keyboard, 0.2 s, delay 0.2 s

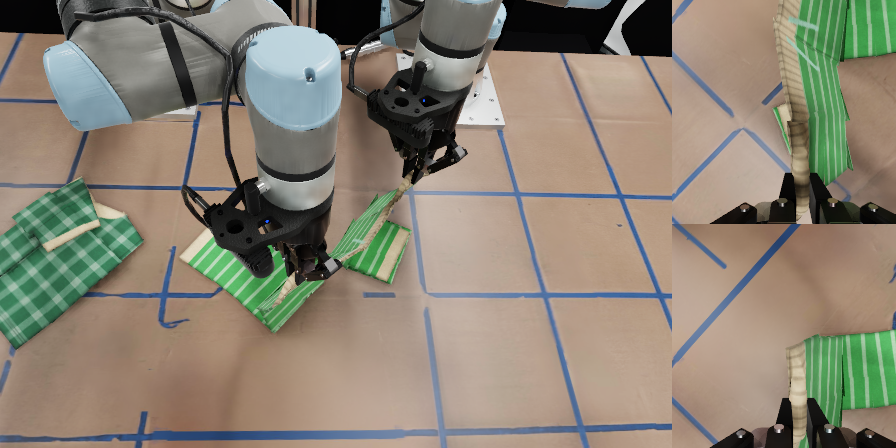R -12 553 242, 1 99 -13, -70 10 71, 12. L 155 543 408, 0 99 -13, -72 10 69, 12. Camera 810, 6 86 50, 100 -7 0

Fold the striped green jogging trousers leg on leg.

R> a5 r10 s3 k1 e1 x11 L> r9 s8 k1 e2 l1 x11
